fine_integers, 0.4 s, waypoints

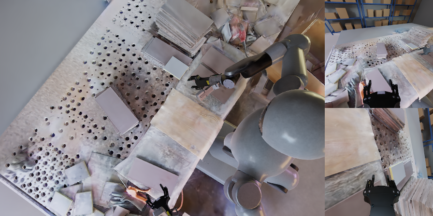R 391 -152 123, 65 25 -72, 76 -28 59, 46. L 254 442 293, 74 -31 -60, -37 -93 1, 69. Camera 339 255 1281, 10 -16 -98, -84 -54 0
39143,-15240,12292,21028,17146,10360,4609,25445,44168,29285,26115,-5014,13042,6940

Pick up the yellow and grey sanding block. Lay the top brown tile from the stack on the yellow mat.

41629,-14240,12524,16739,14790,10708,4116,25445,44168,29285,26115,-5015,13041,6940
